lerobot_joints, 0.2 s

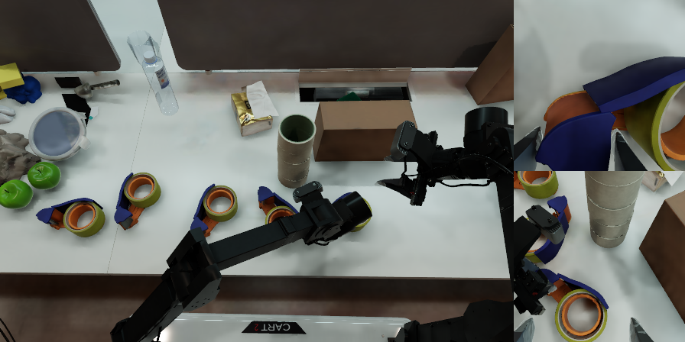R joints -11 90 92 -78 -43 -71, 331 -246 247, 29 64 -71, 91 -42 0, 59. L joints -62 132 114 -54 -19 -81, 282 -135 54, 37 -11 -92, 33 -91 24, 42. Camera -2 5 852, 48 3 -88, 2 -100 -3
{"right_j1.pos": -10.9, "right_j2.pos": 90.4, "right_j3.pos": 91.8, "right_j4.pos": -78.2, "right_j5.pos": -42.9, "right_j6.pos": -70.6, "right_grip.pos": 70, "left_j1.pos": -62.4, "left_j2.pos": 132.0, "left_j3.pos": 114.1, "left_j4.pos": -54.1, "left_j5.pos": -18.7, "left_j6.pos": -81.5, "left_grip.pos": 49}

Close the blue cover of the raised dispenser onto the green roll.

{"right_j1.pos": -10.9, "right_j2.pos": 90.4, "right_j3.pos": 91.8, "right_j4.pos": -78.2, "right_j5.pos": -42.9, "right_j6.pos": -70.6, "right_grip.pos": 70, "left_j1.pos": -62.5, "left_j2.pos": 132.4, "left_j3.pos": 114.8, "left_j4.pos": -54.8, "left_j5.pos": -18.9, "left_j6.pos": -81.5, "left_grip.pos": 68}
